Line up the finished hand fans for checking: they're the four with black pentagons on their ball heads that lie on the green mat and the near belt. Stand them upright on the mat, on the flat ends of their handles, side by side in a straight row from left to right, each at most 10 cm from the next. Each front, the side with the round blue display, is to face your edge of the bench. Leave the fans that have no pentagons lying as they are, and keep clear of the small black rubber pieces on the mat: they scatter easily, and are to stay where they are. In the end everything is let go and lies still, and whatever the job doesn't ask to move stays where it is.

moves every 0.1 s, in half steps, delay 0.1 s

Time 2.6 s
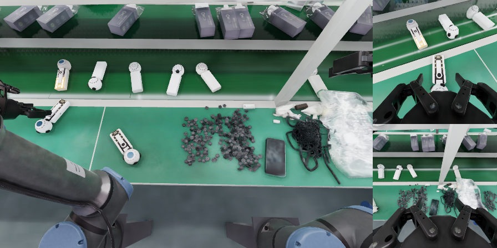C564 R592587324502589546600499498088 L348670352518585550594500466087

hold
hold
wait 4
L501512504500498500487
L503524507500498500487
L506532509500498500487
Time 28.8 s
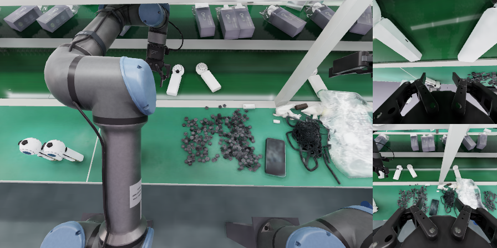C564 R592587324502589546600499498088 L462673384482576438598508482074

L623502583523506489500
L584502551514504492500
L538500521507502495500
L510500505
hold
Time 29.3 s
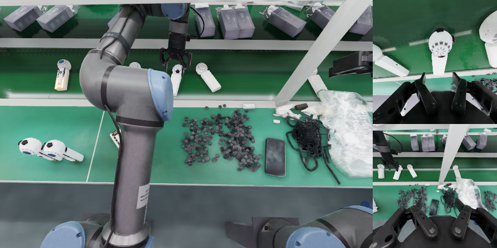C564 R592587324502589546600499498088 L483673398486585449598504479074

hold
L501496502
L501496502
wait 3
L500510496
L500522494
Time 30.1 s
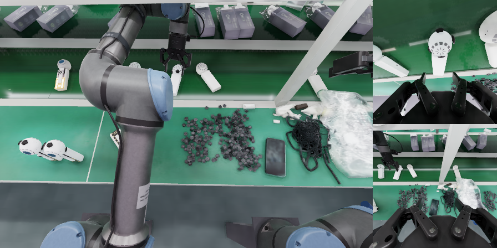C564 R592587324502589546600499498088 L483673398486585450598504479074

L498532490
L499534492
L498532490
L499532492499500498500
L498532490
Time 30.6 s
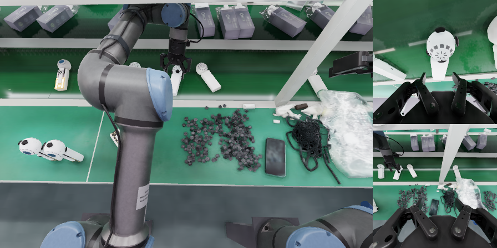C564 R592587324502589546600499498088 L483680396486585450598504479074

L498532490
L496532491
L497528493499500498500
L498520494
L500510496
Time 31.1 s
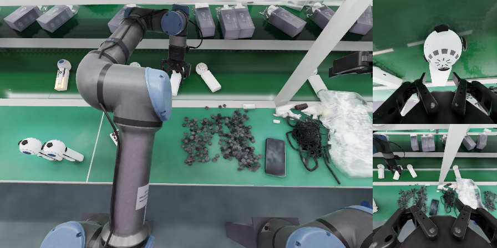C564 R592587324502589546600499498088 L482686394487585449598502479074

hold
L500500500498500501460
L500498500498500501460
L500498500500500500460
L499502498500500500460
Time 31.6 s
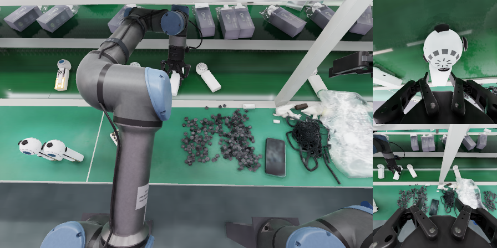C564 R592587324502589546600499498088 L482686394488585449598502479055

L499502498500500500460
L500500500498500501460
L500500500500500500460
L500498500
L501488497
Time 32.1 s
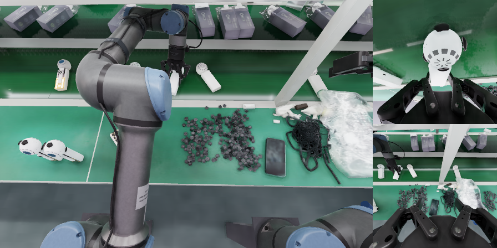C564 R592587324502589546600499498088 L482686394488585449598502479050

L500474500
L500466500
L500466500
L500464500
L500466500
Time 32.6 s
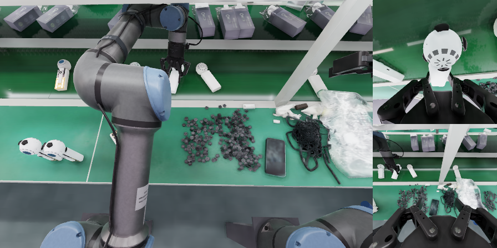C564 R592587324502589546600499498088 L482680394488585449598502479050

L500478500
L501490502
hold
hold
hold
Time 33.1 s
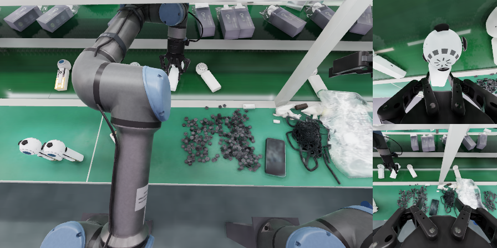C564 R592587324502589546600499498088 L482677394488585449598502479050

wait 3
L499502496499500503490
L493500492498496505490
L485498482498490511490
L475498473498484516490
L465492464498478522490
L459488460498474527490
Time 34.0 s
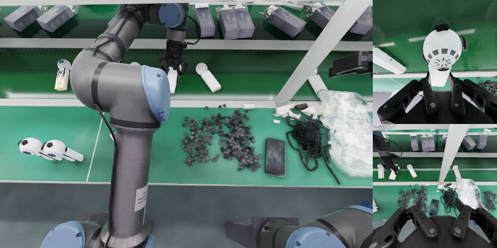C564 R592587324502589546600499498088 L479677391485583447599509486050

L452486450497470531490
L448484443497468536490
L442482435496464540490
L438482430499462546490
L435480422499462548490
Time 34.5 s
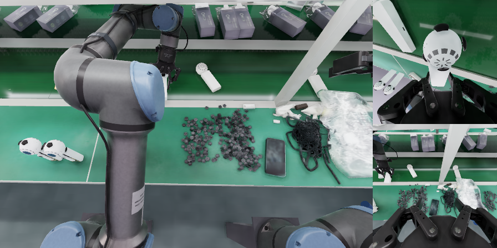C564 R592587324502589546600499498088 L468675378477576440593535509050

L433480417501464551490
L433478412501464553490
L435476410504464554490
L434474408504466554490
L436474407506468554490
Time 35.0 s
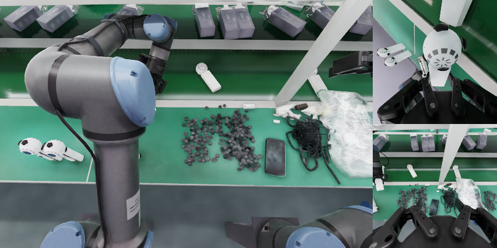C564 R592587324502589546600499498088 L453671359467565432565568533050

L438476406507470555490
L439476406508472555490
L443476409508476553490
L446476412506478549490
L452478416507480546490
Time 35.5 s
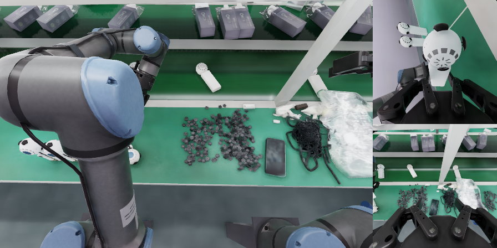C564 R592587324502589546600499498088 L440666337457552426523585547050

L454480421509482544490
L461482427509486539490
L465484438508490536490
L473486446507492529490
L477488457506494526490
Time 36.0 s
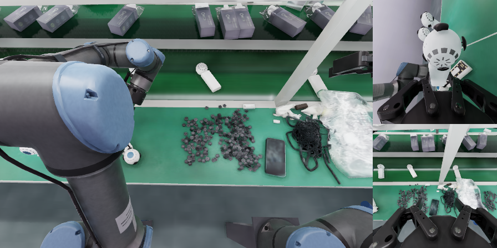C564 R592587324502589546600499498088 L431662321451542424489584553050

L482490466505494517490
L488494481503498512490
L494496491
hold
hold
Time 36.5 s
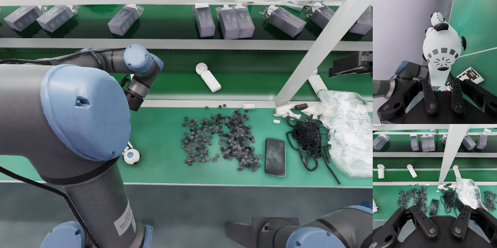C564 R592587324502589546600499498088 L428661315449538423479581555050

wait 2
L497500499503496501490
L490502495507490506490
L480504488515478516490
L472508483522468524490
L466510479528458532490
L460514475532452537490
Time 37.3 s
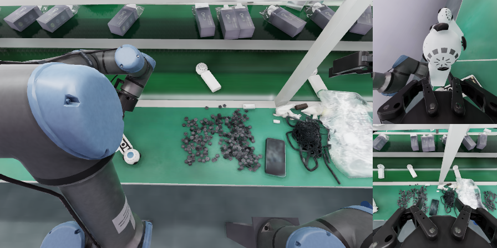C564 R592587324502589546600499498088 L424661313456541420462572558050

L457514472531444541490
L456516470531440546490
L458516469529436547490
L462516468526438550490
L464514469523438547490
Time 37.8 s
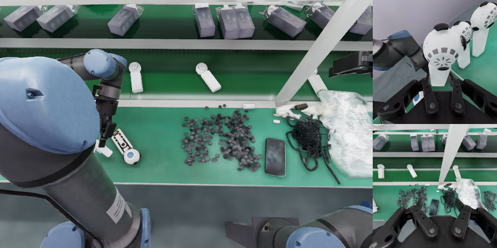C564 R592587324502589546600499498088 L415665306477549416419538544050

L468514472519442544490
L473514474517446538490
L479512480512456532490
L485508484508466525490
L490506491504478516490
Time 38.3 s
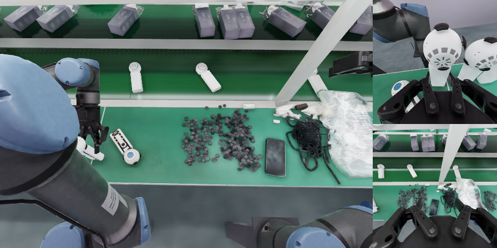C564 R592587324502589546600499498088 L408668300496556418401505509050

L496502495503490507490
hold
hold
hold
hold
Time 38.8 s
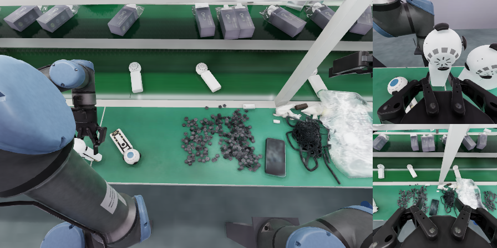C564 R592587324502589546600499498088 L407668300498558418400500502050

L501514502498498501490
L499526503499496503490
L499526503497494503490
L500518500
L500514500
L500512500
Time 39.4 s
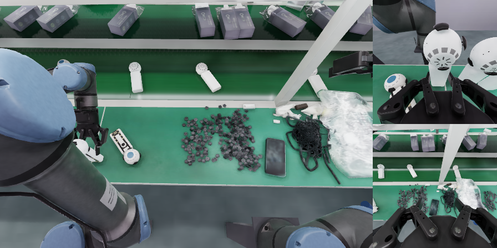C564 R592587324502589546600499498088 L407672300500557418400499499050

L499508498
L499504498500500500524
L500504500500500500524
L500502500500500500524
L500502500500500500520
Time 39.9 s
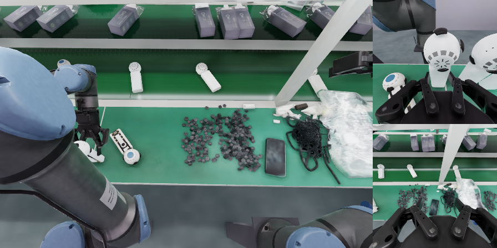C564 R592587324502589546600499498088 L407673300500557418400499499061

L500502500500500500507
L500500500
L499492509
L499486520
L500480528
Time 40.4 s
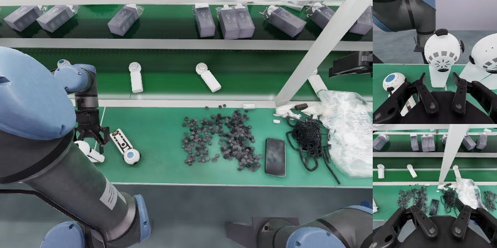C564 R592587324502589546600499498088 L407673301500557418400499499074

L500482528
L500484522
L501486523
L501484523
L500480528
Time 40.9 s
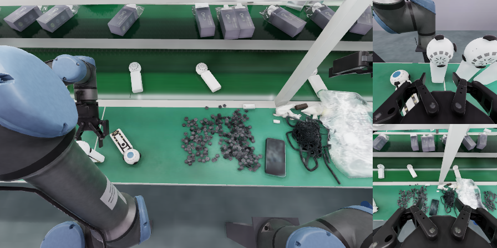C564 R592587324502589546600499498088 L407669306500557418400499500074

L500480528
L501484523
L501492513
hold
hold
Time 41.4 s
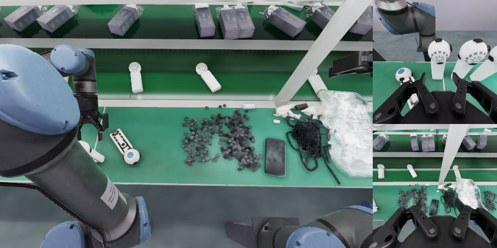C564 R592587324502589546600499498088 L407665311500557418400499500074

hold
L504502500503500503500
L514508503513502510500
L527514504527502520500
L541518506539502528500
L550518506549502532500
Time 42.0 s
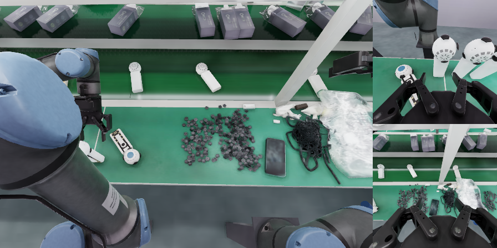C564 R592587324502589546600499498088 L411667311494565424400491500074

L556518510555500532500
L558512512561500530500
L557508510561498525500
L556502506560498522500
L547498505553496516500
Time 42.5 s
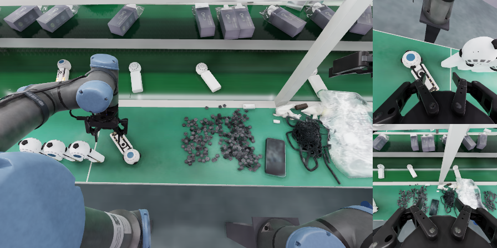C564 R592587324502589546600499498088 L423671313477588459405470490074

L537496503540496510500
L524496501526498505500
L511498500511500502500
hold
hold
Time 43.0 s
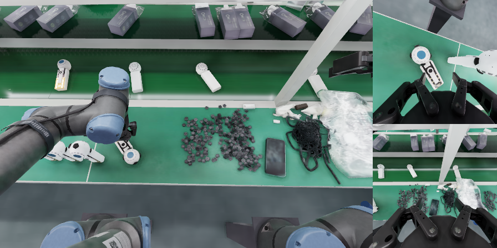C564 R592587324502589546600499498088 L430670314471594481407468481074

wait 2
L501500502503498501500
L501506504509496501500
L501512508517492504500
L503516512526488505500
L503516514533484507500
L505516513540482504500
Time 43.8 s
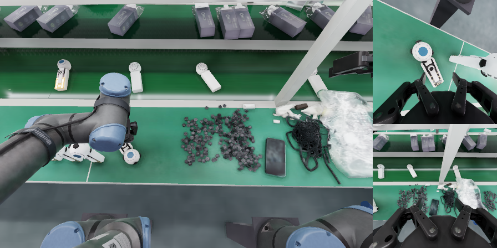C564 R592587324502589546600499498088 L430672315470595490409468472074

L504512511544482502500
L506508509546480501500
L507500506546480501500
L506496500545480500500
L507490495544482498500
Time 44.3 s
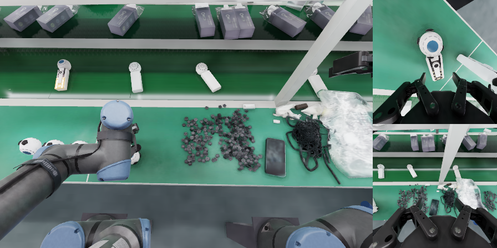C564 R592587324502589546600499498088 L431674317467593519416481449074

L506488493539482495500
L505486491533486496500
L503488492525490497500
L502492495516494498500
L502496499506496500500
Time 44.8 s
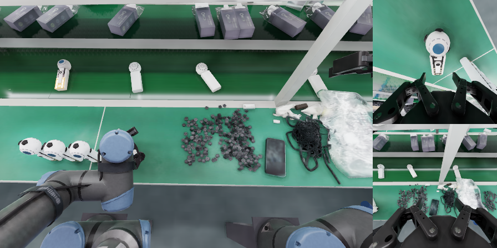C564 R592587324502589546600499498088 L432672316466586539422498437074

hold
hold
hold
hold
L499512503
L495524504
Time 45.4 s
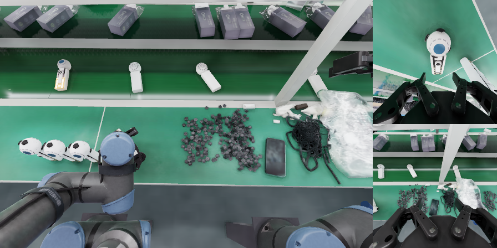C564 R592587324502589546600499498088 L432671316466585540423499436074

L493534505
L493532505
L496532506
L496532506
L496532506
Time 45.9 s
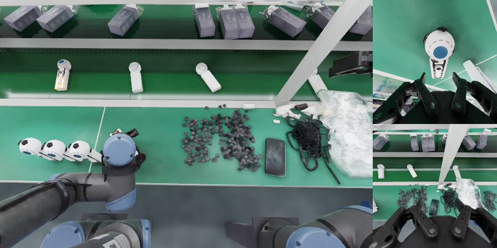C564 R592587324502589546600499498088 L431678317466585540423499436074

L495532504
L495532504
L495530504
L497520503
L498510501
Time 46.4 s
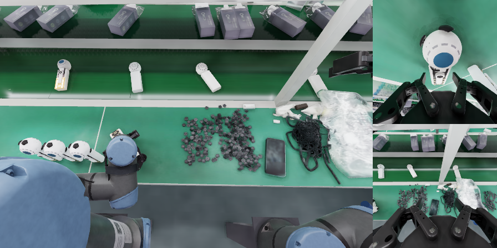C564 R592587324502589546600499498088 L430685319466585540423499436074

hold
L499500498500502500460
L499498498500502500460
L499498498500500500460
L500496500500500500460
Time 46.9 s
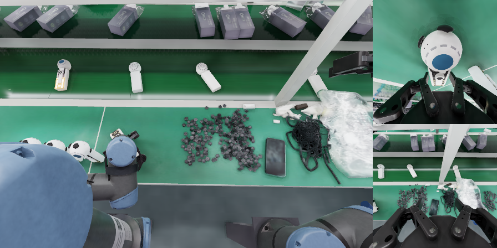C564 R592587324502589546600499498088 L430685319466585540422499437055

L500496500500500500460
L500496500500500500460
L500494500500500500460
L501492502
L501482502
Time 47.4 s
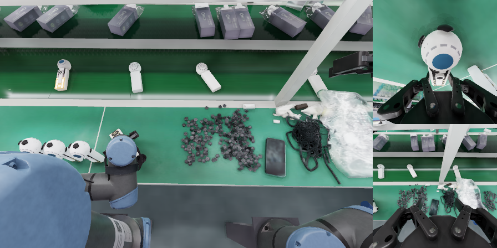C564 R592587324502589546600499498088 L430685319466585540423499436050

L501474502
L500464500
L498464501
L498464501
L499468503
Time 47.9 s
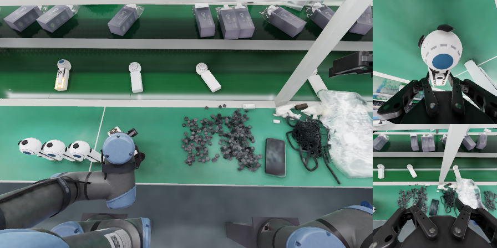C564 R592587324502589546600499498088 L430678318466585540423499436050

L501478502
L501490502
hold
hold
hold
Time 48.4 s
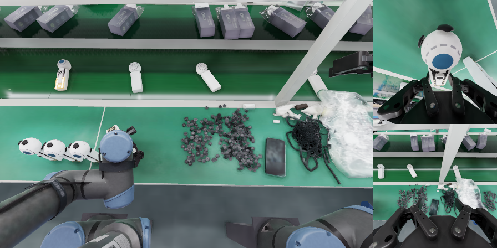C564 R592587324502589546600499498088 L430675319466585540423499436050

L497498508501498497490
L486494529503490490490
L469488557505480481490
L444478586508468471490
L417468606511460463490
L388452619516452457490
L356436621520446453490
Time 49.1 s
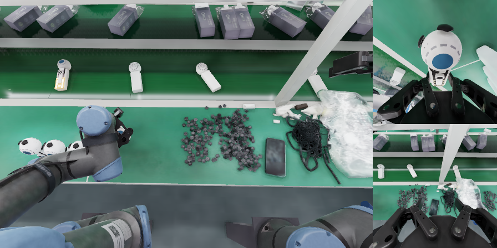C564 R592587324502589546600499498088 L418670335475589539439517422050

L327420613524444452490
L299406596528442450490
L283394572531444453490
L278384546533444457490
L284382518530450462490
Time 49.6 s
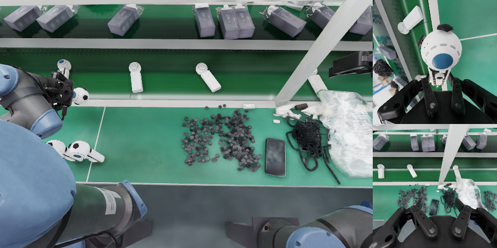C564 R592587324502589546600499498088 L376650357489586550489549413050

L302388498530454467490
L330402483526462473490
L371424477521472481490
L420450482513484489490
L467480492507494495490
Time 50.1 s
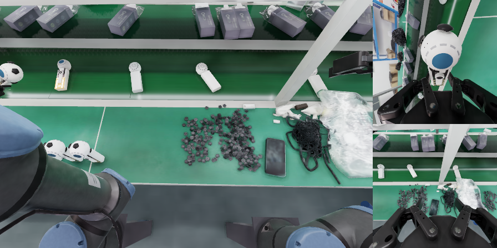C564 R592587324502589546600499498088 L337628356489577563527563427050

L493496498
hold
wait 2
L495516483500494494490
L486556441499482475490
L480608383500464451490
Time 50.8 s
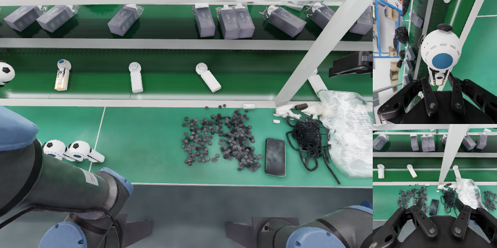C564 R592587324502589546600499498088 L334628354490576564532563430050

L486642338506448429490
L506652317514434415490
L528638324523426410490
L544614348528424412490
L547584383531428421490
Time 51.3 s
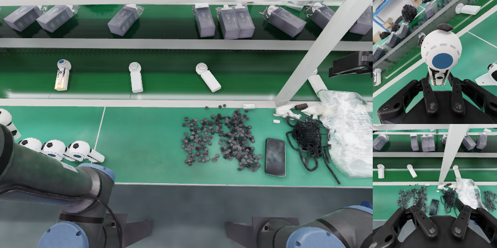C564 R592587324502589546600499498088 L335658318505571570587531462050

L539554418527440438490
L525528454519460460490
L512510480509482484490
L503502497503496497490
hold
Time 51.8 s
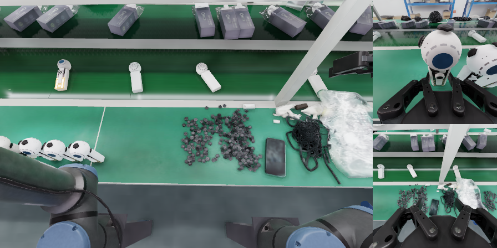C564 R592587324502589546600499498088 L342668304502557582600499498050

hold
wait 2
L500512500
L500524500
L500528500
L500520500
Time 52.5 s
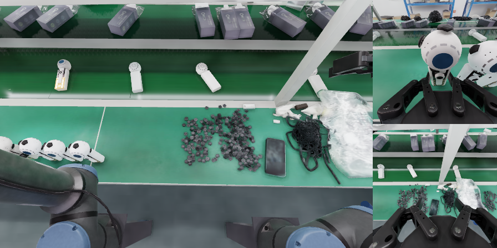C564 R592587324502589546600499498088 L342671304502557582600500498050

L502514499
L502510499
L502508499
L500506500500500500524
L500504500500500500524
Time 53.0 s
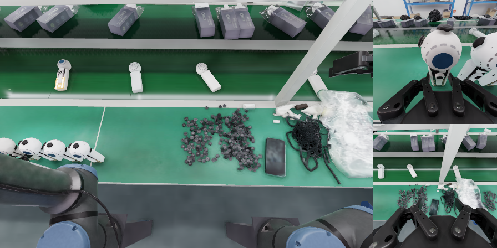C564 R592587324502589546600499498088 L342673304502557582600500498050

L500502500502500499524
L502502499502500499519
L502502499500500500507
hold
L501492491
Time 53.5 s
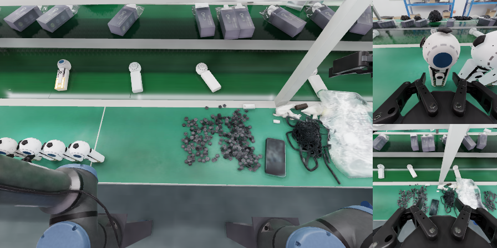C564 R592587324502589546600499498088 L342674304502557582600500498074

L501486480
L498480473
L498480473
L498484479
L498484477
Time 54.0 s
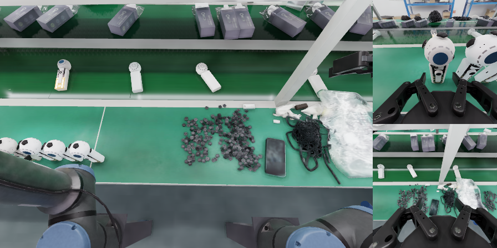C564 R592587324502589546600499498088 L342671300502557582600500498074

L498484477
L497480471
L498480473
L498484477
L497490488
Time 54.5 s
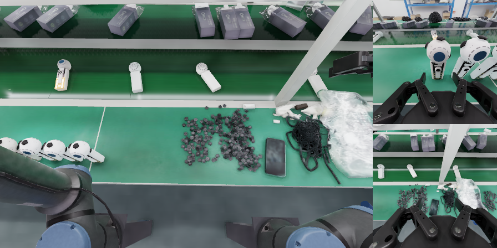C564 R592587324502589546600499498088 L342667294502557582600500498074

L500498496
hold
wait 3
L497496493
L494482474
L491466450
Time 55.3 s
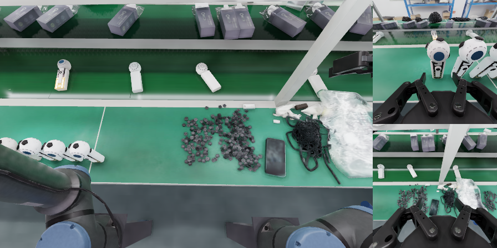C564 R592587324502589546600499498088 L342666292502557582600500498074

L492450435
L497444432
L503446443
L504460462
L502480482
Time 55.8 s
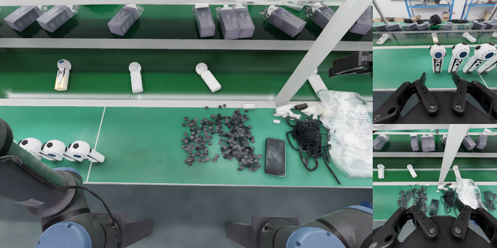C564 R592587324502589546600499498088 L341655280502557582600500498074

L500494496
hold
hold
hold
hold
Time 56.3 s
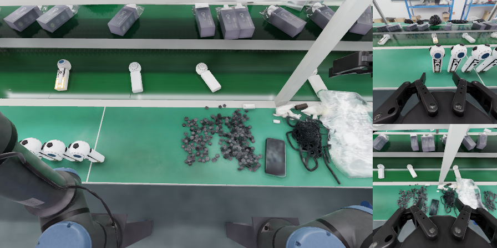C564 R592587324502589546600499498088 L341653278502557582600500498074

hold
hold
hold
hold
hold
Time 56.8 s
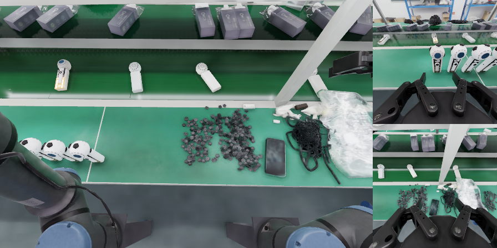C564 R592587324502589546600499498088 L341653278502557582600500498074

hold
hold
hold
hold
hold
